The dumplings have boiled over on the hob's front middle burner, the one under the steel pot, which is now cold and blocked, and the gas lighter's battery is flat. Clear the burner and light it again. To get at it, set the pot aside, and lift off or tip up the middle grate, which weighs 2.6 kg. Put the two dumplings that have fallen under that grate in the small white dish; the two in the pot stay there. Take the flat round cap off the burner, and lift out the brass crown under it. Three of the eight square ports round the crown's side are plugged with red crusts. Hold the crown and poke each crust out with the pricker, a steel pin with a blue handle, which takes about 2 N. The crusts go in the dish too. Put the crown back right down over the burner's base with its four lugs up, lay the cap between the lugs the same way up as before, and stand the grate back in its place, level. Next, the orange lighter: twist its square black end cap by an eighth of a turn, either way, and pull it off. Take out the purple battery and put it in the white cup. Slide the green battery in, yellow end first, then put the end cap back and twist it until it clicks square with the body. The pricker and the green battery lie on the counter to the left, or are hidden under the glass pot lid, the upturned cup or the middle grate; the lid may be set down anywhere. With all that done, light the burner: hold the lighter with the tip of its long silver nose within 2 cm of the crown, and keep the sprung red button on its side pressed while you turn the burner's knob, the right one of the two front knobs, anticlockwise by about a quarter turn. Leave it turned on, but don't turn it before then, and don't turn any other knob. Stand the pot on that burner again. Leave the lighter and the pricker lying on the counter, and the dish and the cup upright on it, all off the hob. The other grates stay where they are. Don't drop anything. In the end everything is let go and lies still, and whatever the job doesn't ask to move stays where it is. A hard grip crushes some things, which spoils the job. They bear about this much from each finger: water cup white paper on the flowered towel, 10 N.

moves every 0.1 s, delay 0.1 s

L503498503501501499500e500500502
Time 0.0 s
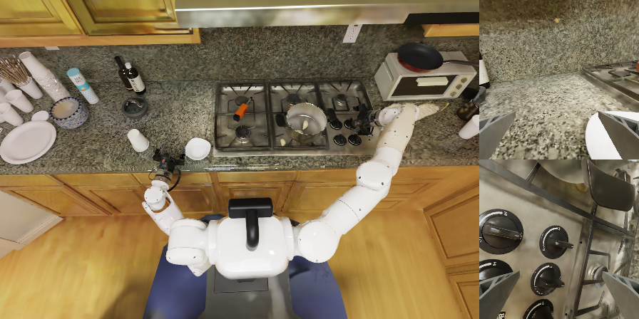C560 R636750447478580555477441577085e609693339 L420759421515509598598511484084e458775291

L511491510502502497500e499500506
L523482520504505494500e497500513
L536472530507508492500e495500520
L547465537508510490500e494499527
L559458541507512488500e493497532
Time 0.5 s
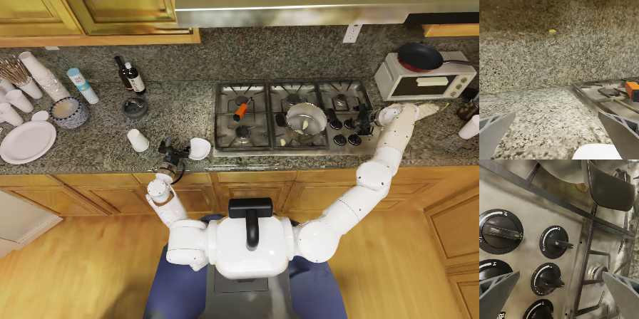C560 R636750447478580555477441577085e609693339 L430750430523500597597503477084e456775297

L570452541507515488500e492495537
L581449539506517488500e491492541
L589450536504519489500e490488544
L596453531501520491500e489484546
L599460525498520494500e488480547
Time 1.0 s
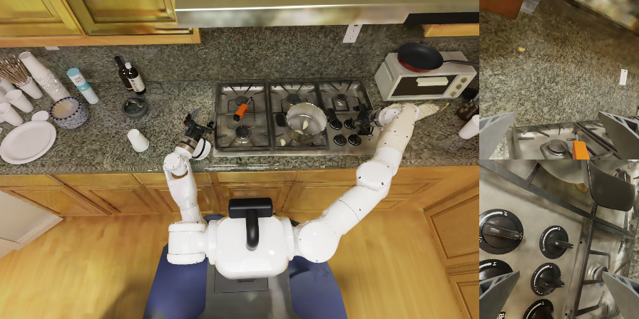C560 R636750447478580555477441577085e609693339 L472723451550482585584484448084e451770318

L602469517495520498500e488476547
L599482512493519502500e488471546
L593495508491517506500e488468544
L582511506489514511500e488464541
L568523505488510514500e488462537
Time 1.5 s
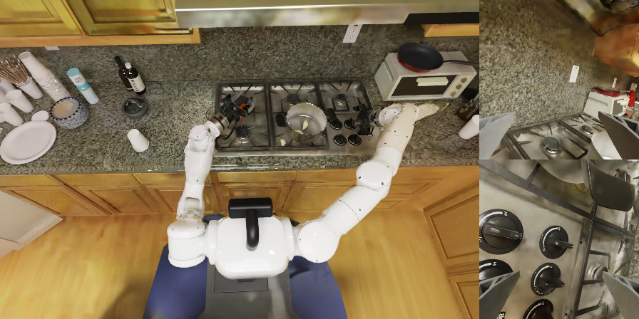C560 R636750447478580555477441577085e609693339 L519716458574495568565477427084e445756340

L550534507487506517500e488460533
L530543510487503519500e488459529
L510546514488499521500e488458525
L491548519489495521500e488459520
L475543521491493521500e488461516
